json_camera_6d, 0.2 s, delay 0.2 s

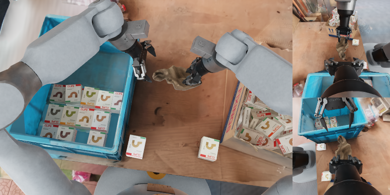R 142 -69 977, -32 22 92, 34 -88 33, 38. L 26 -101 933, 46 37 81, -15 93 -34, 102. Camera 1177, 0 -34 -94
{"right": {"position": [0.142, -0.069, 0.977], "rotation": [-0.884, -0.419, -0.210, 0.338, -0.880, 0.332], "gripper": 0.038}, "left": {"position": [0.026, -0.101, 0.933], "rotation": [0.876, -0.031, -0.481, -0.154, 0.927, -0.341], "gripper": 0.102}}

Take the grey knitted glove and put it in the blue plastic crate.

{"right": {"position": [0.146, -0.075, 0.972], "rotation": [-0.893, -0.395, -0.216, 0.315, -0.891, 0.328], "gripper": 0.000}, "left": {"position": [0.039, -0.103, 0.932], "rotation": [0.873, -0.022, -0.488, -0.169, 0.924, -0.343], "gripper": 0.102}}
